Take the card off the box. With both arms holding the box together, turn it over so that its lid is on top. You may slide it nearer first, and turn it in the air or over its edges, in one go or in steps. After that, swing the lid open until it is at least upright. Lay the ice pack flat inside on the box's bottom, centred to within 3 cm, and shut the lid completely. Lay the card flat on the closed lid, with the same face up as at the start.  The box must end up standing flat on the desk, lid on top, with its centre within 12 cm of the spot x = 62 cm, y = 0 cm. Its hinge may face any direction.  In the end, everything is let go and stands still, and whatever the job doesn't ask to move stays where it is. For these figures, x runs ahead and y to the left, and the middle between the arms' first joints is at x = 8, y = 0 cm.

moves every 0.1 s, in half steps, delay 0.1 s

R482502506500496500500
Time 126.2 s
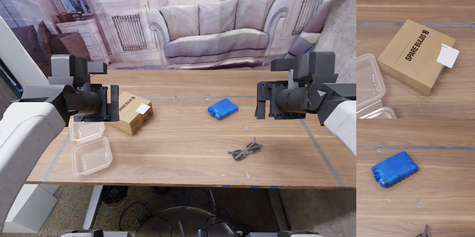C545 R574604355501566575600498500074 L447606353498568573600501501073

R465506512500492500500
R424514528502482502500
R394522541502474504500
R357536559502466504500
R336544569502460504500
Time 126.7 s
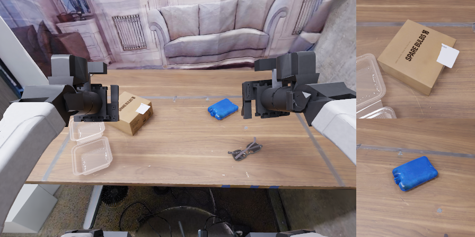C545 R560605358490564576599499514074 L447606353498568573600501501073

R315546581507454505500
R302544588509450507500
R296542591511444511500
R290544589513438511500
R299546582513434511500
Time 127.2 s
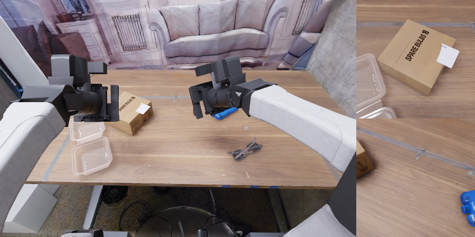C545 R522616372464563569589501546074 L447606353498568573600501501073

R308550573513432509500
R335554559511434509500
R358560548511438507500
R389576533507444505500
R406590525504450504500
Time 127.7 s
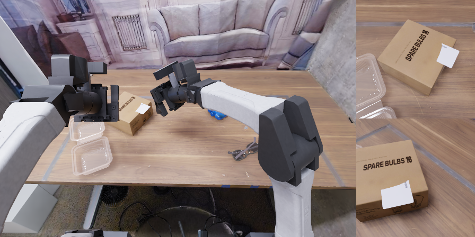C545 R487625386436555553564502576074 L447606353498568573600501501073

R431596517502460502500
R445592510502470500500
R466566501500480500500
R478538500500488500500
R486518499502490502500
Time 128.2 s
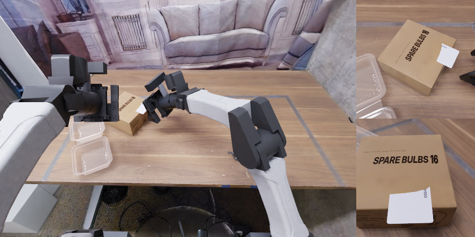C545 R477639390427554541550502587074 L447606353498568573600501501073

R490512501502494502500
R494518499
R496524496
R498526496496496496500
R498526496496496496500
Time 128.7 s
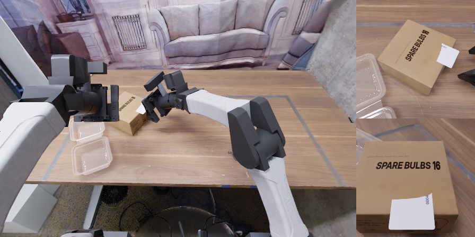C545 R476638391425552541548501588074 L447606353498568573600501501073

R498526496496496496500
R499530494496496496500
R499534492494496497500
R499534492494496497500
R501534492494498497500
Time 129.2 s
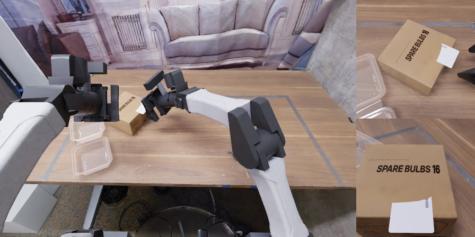C545 R475637391424551541548500588074 L447606353498568573600501501073

R484538500494498497500
R466542505494498497500
R453544511493498495500
R448548507491498495500
R470546499491502493500
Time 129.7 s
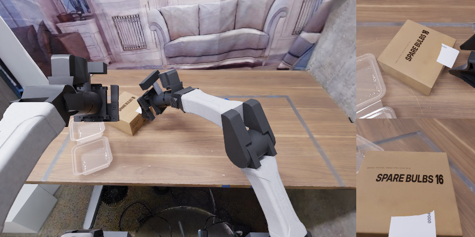C545 R469637393423549540545499589074 L447606353498568573600501501073

R493544495489504493500
R509544493487504491500
R509542493489504493500
R510540495489504493472
R510538495489504493472
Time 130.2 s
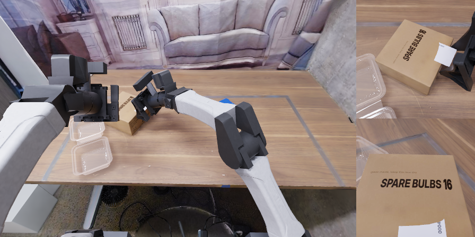C545 R465638393422550539544498590067 L447606353498568573600501501073

R510540495489504493485
R510538495489504493495
R510540495489504493495
R510540495489504493495
R510540495491504493505
R510540497491504493500
R510538497491504493500
R510540497491504493500
R510538495491504493500
R510538497491504493500
R510540495489504493500
R510540495489504493500
R510540495491504493500
R510538495491504493500
R510540495489504493500
R510540495489504493500
R510538495491504493500
R517514492489508493500
R525490489489510493500
R538466480489520493500
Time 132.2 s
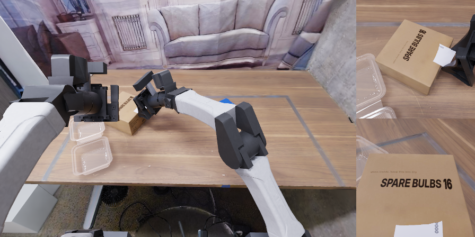C545 R465638393423550539545499590051 L447606353498568573600501501073

R552442473489528493500
R570448455491538495500
R577460442494544499500
R592484418496552498500
R595496404498558500500
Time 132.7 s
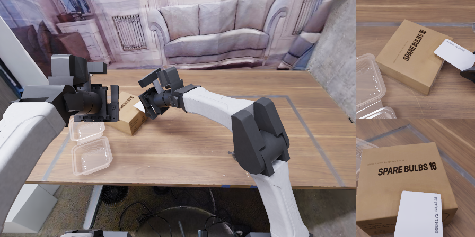C545 R476632385433555549560501580051 L447606353498568573600501501073

R607500383500564502500
R614492376504570504500
R622486371509574505500
R626484371511576507500
R626494373509576505500
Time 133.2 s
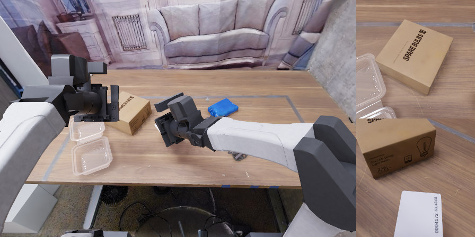C545 R497635355455560566583500556051 L447606353498568573600501501073

R628508377506576503500
R624524389502572502500
R624540397498568496500
R618562412495562494500
R613578420495556492500
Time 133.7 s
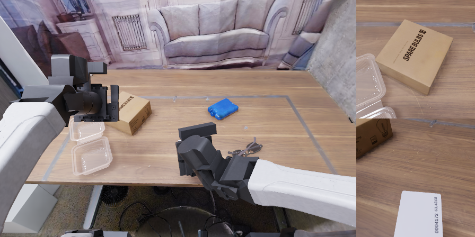C545 R514634331479555581597503524051 L447606353498568573600501501073

R600592438497546490500
R585596449497536492500
R561582472502526496500
R539570488502518498500
R522558500504512500500
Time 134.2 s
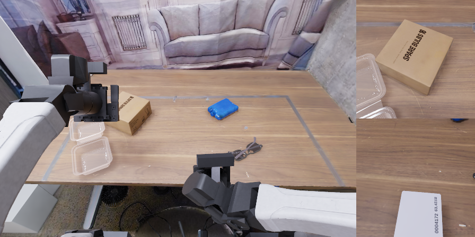C545 R528649319498559581600499504051 L447606353498568573600501501073

R511550505504508502500
R508540503504506504500
R506532503504504502500
R508520501504504502500
R510514501
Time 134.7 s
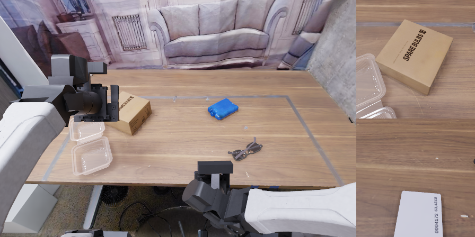C545 R528656319499558581600499502051 L447606353498568573600501501073

R514510501
R518512498
R520514498
R520514498502504496500
R520514496502504496500
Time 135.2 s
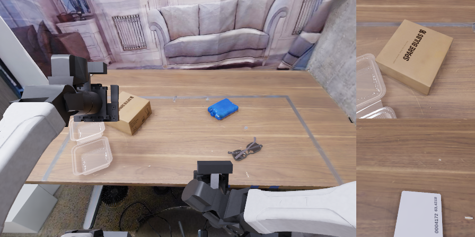C545 R527656320498557582600501502051 L447606353498568573600501501073

R522514496501504494500
R522514496501504494500
R522514496499504494500
R522514496499504494500
R522514496499504494500
R520514496499504494500
R520518494499502494500 L500500500500500500460
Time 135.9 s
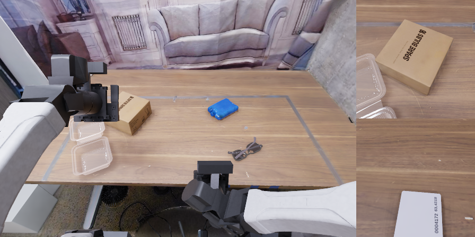C545 R527656320498557582600501501051 L447606353498568573600501501073

R520522494499502494500 L500500500500500500460
R521526492499502494500 L500500500500500500460
R521528492499504494500 L500500500500500500462
R521524492499504494523 L500500500500500500483
R518518494502504496523
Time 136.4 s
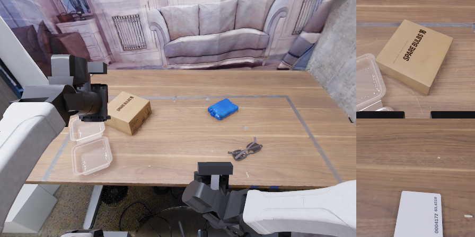C545 R528658319499557582600501501055 L447606353498568573600501501000

R518514496502504496515
R520514496502504496500
R522514496501504494500
R522514496499502494500
R522514496499502494500
R522516496499502494500
R520516494499502494500
R517490492499502494500 L491504511502504500500
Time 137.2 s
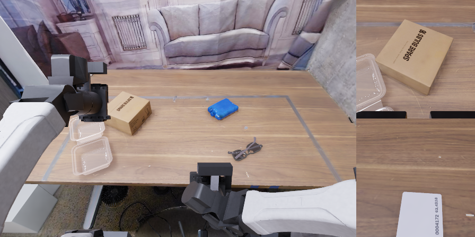C545 R527658319498557582600502501074 L447606353498568573600501501000

R517464490499502494500 L482508524502506498500
R515434488499502494500 L465518552506516495500
R505414491 L447530578508522495500
R491434513505496489460 L434540605513534493500
R485464532508488479460 L432540621519546492500
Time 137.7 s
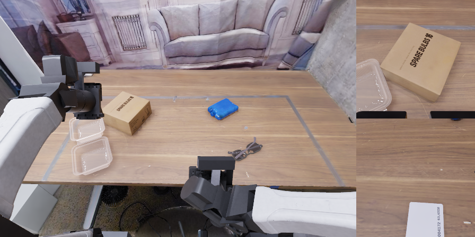C545 R525647319496556583600505502067 L440610360503567574600498498000

R451490573520466462460 L433536635527556489500
R415494613533448452461 L434534641533562489500
R363482658551420445483 L444534638537566488500
R322462687565394443500 L453536629537568486500
R303446697576374440500 L472538605537568486500
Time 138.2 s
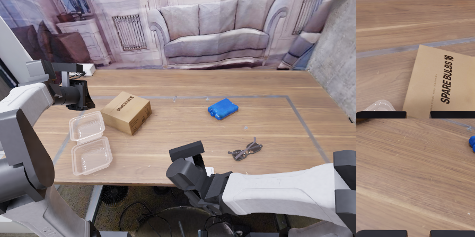C545 R513648336488549586593476527000 L422621385528558576596491472000

R295436697586358437500 L488540584535566486500
R308436674590352433500 L508548556531562487500
R328444646591352429500 L516556541527558485500
R359464599582368436500 L521568526521550486500
R381490558570382441500 L520580518515544486500
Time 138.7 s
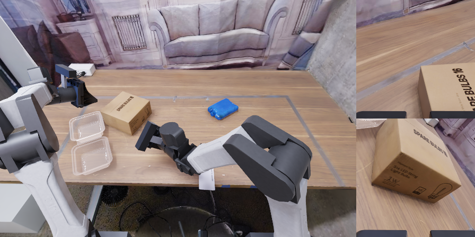C545 R481643373438529573539431561000 L418630402558541571579493439000

R408518525551410451500 L517574506509532487500
R433542509534432458500 L512562503507524489500
R463552494515458470500 L510538495503516492500
R487550489504474480500 L504518496503510494500
R501544490499486486500 L501510494502506496500
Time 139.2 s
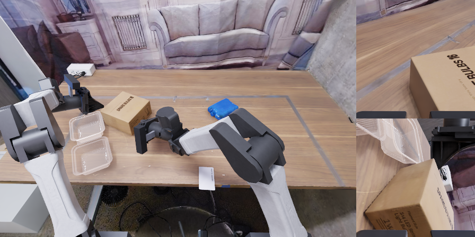C545 R465640381416527547496410544000 L420641405570534562568494427000

R508536495497494490500 L501512494499504494500
R510536499495498490500 L501516492497502494500
R510536501495498492500 L499516492497502494500
R510536501493500493500 L499516492497502494500
R510534501493500493500 L499518492497502494500
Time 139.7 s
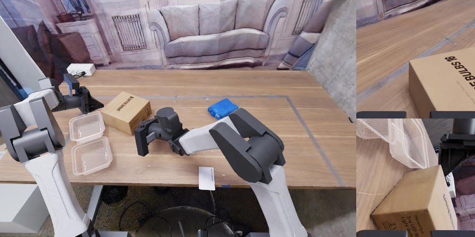C545 R464641380414528544492410542000 L420640405571533562567495426000

R510534503493500493500 L499518494
R510534501493500493500 L499518494496502496500
R510534503493500493500 L499518494496502496500
R510532503493500493500 L499518494496500496500
R510532503493500495500 L499522492495500494500
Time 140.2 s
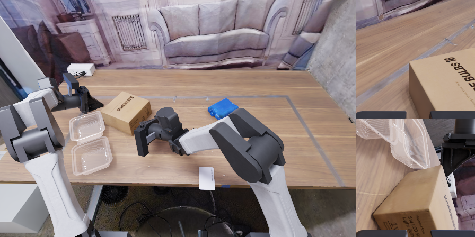C545 R464641380414528543492410542000 L420639405572532562566496425000

R510532503495500494500 L499524492495500494500
R510532503495500494500 L501524492495500494500
R510532503495500494500 L501524492495500494500
R510532503493500495500 L501524492495500494500
R510532503493500495500 L501524490493500495500
R510528501495502494500 L501526490493500495500
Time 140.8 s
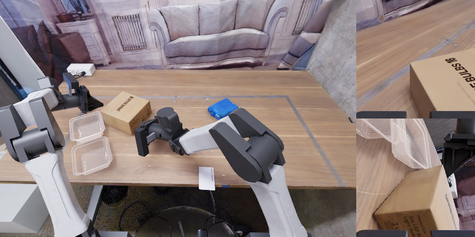C545 R465642380414529543491410543000 L420639405571532562566497425000

R508524501495502494500 L501526490493500495500
R506524499495500494500 L501526490493500495500
R506524499495500494500 L501526490493500495500
R487524509495502494500 L518530482493506495500
R468524519496502496500 L538536474493512495500
R450526525496502496500 L553538467493518495500
R448528525493504495500 L561536464493522495500
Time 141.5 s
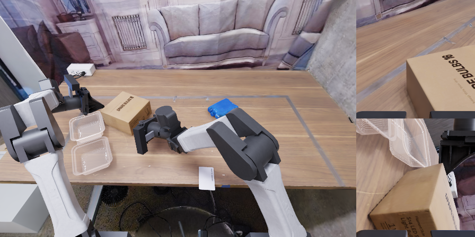C545 R462642383414528543492410542000 L421641404573532561565495424000

R465532510493502493500 L550522475498518496500
R484534500491502493500 L538516482498512496500
R491534489491500493500 L542516480491510491500
R491534487491498495500 L544516479489510489500
R500532482491500495500 L552514475489510489500
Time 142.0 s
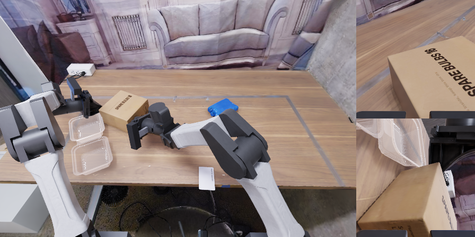C545 R458641387415528545492409541000 L422643402574533559562501421000

R508532475491498495500 L561514470489512491500
R526528463491500495500 L580510456493516493500
R547524451491500495500 L599506446493520493500
R563514443491500495500 L614502438495524494500
R563490445 L619492444502526498500
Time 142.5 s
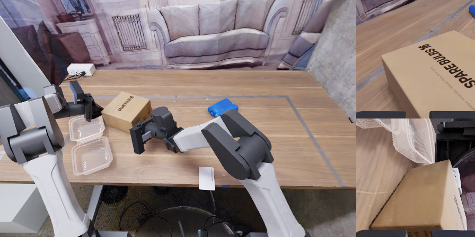C545 R462647383417533545489411545000 L426645398576533557559504419000

R563468449 L617486442508526499500
R563458449505498508500 L619484440510528501500
R567456443507496509500 L623482439514528503500
R566452441509494511500 L625480439517530504500
R565450443511494511500 L621480442519530504500
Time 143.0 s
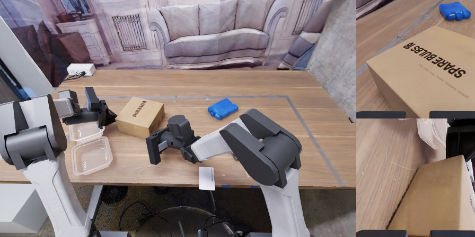C545 R480649373420538546487414550000 L443645388581533548548511413000

R557448446511492513500 L615480446519528504500
R549446447513490513500 L605482449520526502500
R543444449516490515500 L599482450518526502500
R540444454516490515500 L596482452518524502500
R536442458518490514500 L592482455518524502500
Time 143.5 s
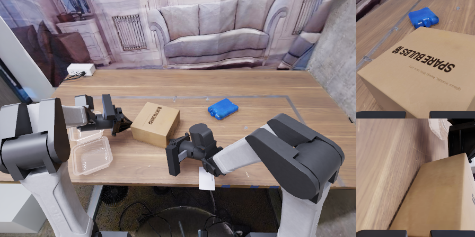C545 R496649362421540546488416552000 L460644379585533541535523409000

R523442468518490514500 L578484460514520501500
R512442475518490514500 L565484467510516499500
R495440486520490514500 L546488475506512499500
R485440491520490514500 L536488478502510498500
R482440498519490512500 L530490481500508496500
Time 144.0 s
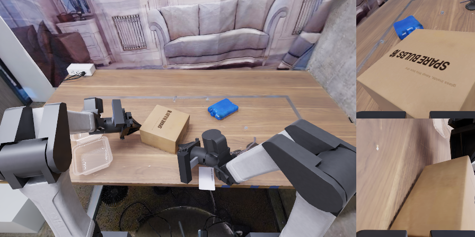C545 R504649357421540546488416553000 L469643375587532537527532409000

R482442498519490512500 L528490481498508496500
R482442498519490512500 L530490481498508496500
R484444498517492512500 L530490479498508496500
R484446500517492512500 L530490479496508496500
R484446500517492512500 L530490479495508494500
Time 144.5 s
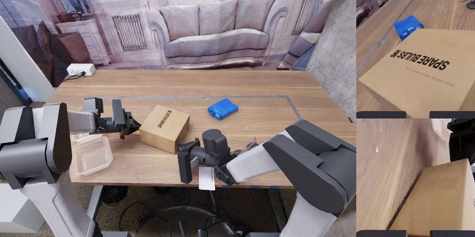C545 R503649357420539546488415552000 L469643375587532538527533410000

R484448500517492512500 L530490477495510494500
R484448500517492512500 L530490477495510494500
R484448500517492512500 L530490477495510494500
R484448500517492512500 L530490477495508494500
R484448500517492512500 L530490477495508494500
R486450499517494510500 L530492477495508494500
R486454503515496511500 L528494479493508495500
R488464505513496507500 L530498477493508495500
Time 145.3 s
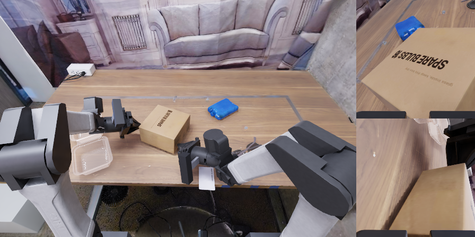C545 R503646356418536545489414550000 L469642376587532538527535410000

R488474503509496505500 L532496475491510493500
R490478503509496505500 L532496475491510493500
R492480503507498505500 L532496475491510493500
R492480503507498505500 L533496473491510491500
R492482503506498503500 L533496473491510491500
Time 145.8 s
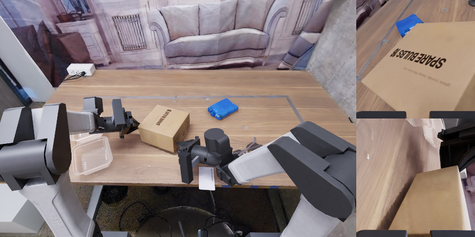C545 R502644356418534545490413548000 L468643376586532539527536411000

R492482503506498503500 L533496473491510491500
R492482503506498503500 L533496473491510491500
R492484503506498503500 L533496473491510491500
R492484503506498503500 L533496473491510491500
R492484503506498503500 L531496473491510491500
R492482503506498503500 L530496475491510491500
R490482503506498503500 L530496475491510491500
R490482503506498503500 L530496475491508491500
R490482503506498503500 L530496475491510491500
R490482501506498503500 L530498475491510491500
R490482501506498503500 L530498477491510491500
R490482503506498503500 L530498477491510491500
R490482503506498503500 L530498477491510491500
R488482503506498503500 L528498477491510491500
R488482503506498503500 L528498477491510491500
R490482503506498503500 L528498477491510491500
R490494503506498503500 L528508477491508491500
R488506503506498503500 L528518477491508491500
R488516503506498503500 L530526477491510491500
R488530503504498504500 L528534477489510491500
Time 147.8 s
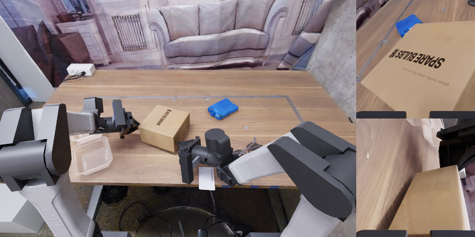C545 R503645356418534546490412547000 L468643376586532539527537411000

R498520502504494504500 L515532484487508491500
R508504503506492503500 L501532492487508491500
R520488504506490503500 L482524502487508491500
R526484503504488504500 L465514512491508491500
R528480495502490502500 L457502514493502495500
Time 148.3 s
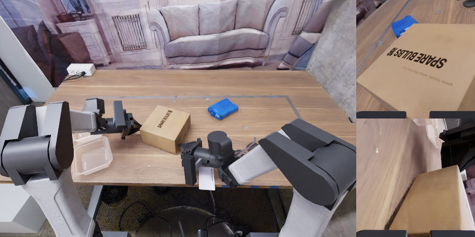C545 R504647357416532543490411545000 L470645376589531534524533409000

R529480489498494500500 L453492517
R526496481491498495500 L450482519502496504500
R528516477485502491500 L452480525505494506500
R526544479479504488500 L456490524505494508500
R524562483475506486500 L462506520505494508500
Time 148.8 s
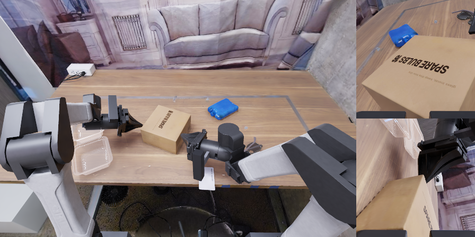C545 R506633357411521541493406534000 L468641376591528530522528407000

R525570487475506486500 L464512520505492508500
R523568490475508486500 L462512524507492507500
R523564490477508486500 L462512526507492509500
R523564490477508488500 L462512526507492509500
R523562490477508488500 L460512526507492509500
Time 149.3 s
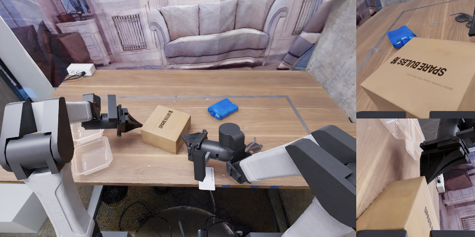C545 R506634356411522540492407535000 L468640375592528529521527406000

R523562490477508488500 L461512528509492509500
R521560492477508488500 L461512530509492509500
R521560492477508488500 L461510530509492509500
R521560492477508488500 L461510530509492509500
R521560492477508488500 L461510530509492509500
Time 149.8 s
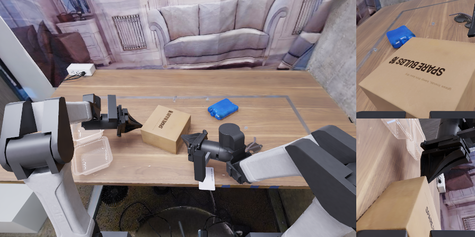C545 R506634356411523540492407535000 L468640374592528528521526406000

R521560492477508488500 L461510530509492509500
R521556492479508490500 L459510532511490509500
R518546494483508492500 L465510528509492509500
R512534497487506493500 L472508523509494509500
R508524499491504495500 L476510521507494509500
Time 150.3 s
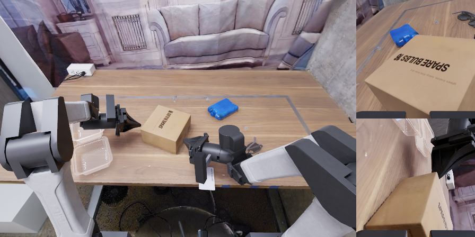C545 R508638355412528540490409540000 L466640376591528530522527406000

R508522499491504495500 L476510521507494509500
R506520501492504497500 L476510521507494509500
R506518501492504497500 L476510521507494507500
R506518501494504497500 L474510521507494507500
R506516501494504497500 L476510517505494508500
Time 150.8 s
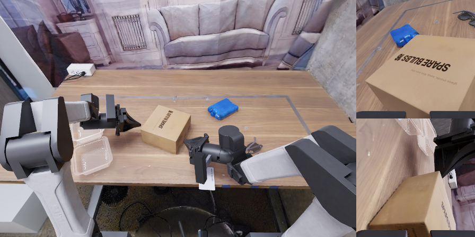C545 R508639355413529539489410542000 L466640376591528530522528407000

R506516501494504497500 L478510516503494508500
R506516501494504497500 L479508514505496508500
R506516501494504497500 L481510514505496508500
R506516501494504497500 L481510514505496508500
R506516501494504497500 L481510514503494508500
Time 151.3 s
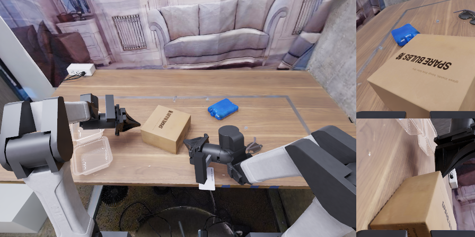C545 R508639355413529539489410542000 L465640376591528531522529407000

R504514502496504498500 L479510514503494508500
R502510502 L479510514503494508500
R502508502 L481510514503496508500
R500508500 L481510512503496508500
R500508500 L481510512503494508500
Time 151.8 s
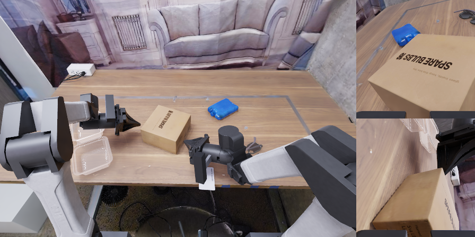C545 R509640355414530540489411543000 L465640376591528531522529407000

R500508500 L481510512501494508500
R500508500 L481510512501494508500
R500506500 L481510512501496508500
R500504500 L481510512501496508500
L481510512501494506500
L481510512501494508500
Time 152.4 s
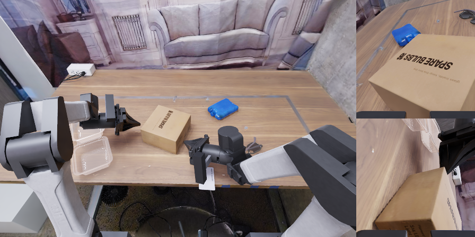C545 R509641355414531540489411544000 L465640377591528531522529407000

L481512510501494508500
L481512510501494508500
L481512510501494508500
R487502513 L504514504501496508500
R474502525500498500500 L528514499501494508500
R461502536 L546516493501494508500
R450486545504496502500 L558504494503494508500
R461482532504496502500 L533488511511494507500
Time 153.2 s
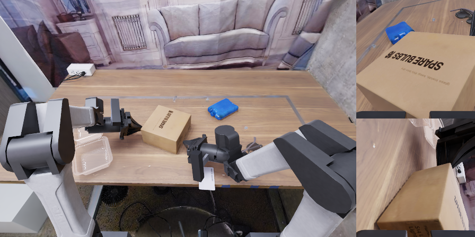C545 R508644359415533541488412546000 L470644374591529530522527406000

R467482515504494502500 L517484512508494503500
R470482503504492504500 L522486500
R470482499504490504500 L521488494
R470474499497492506500 L521480490491502495500
R470466499489496509500 L521472488487500493500
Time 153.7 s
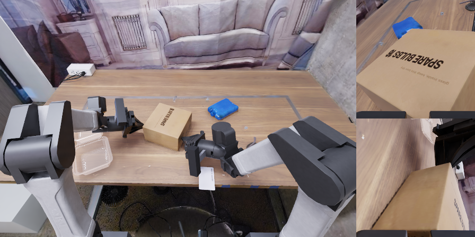C545 R507644362416533542489412546000 L471644377588531536526532409000

R472446497474500517500 L521454486473496489500
R472428497462506524500 L523432486462494482500
R471408495451510531500 L523416486453490477500
R472396497447512535500 L522412484447488475500
R476392496436516541500 L524414479439486472500
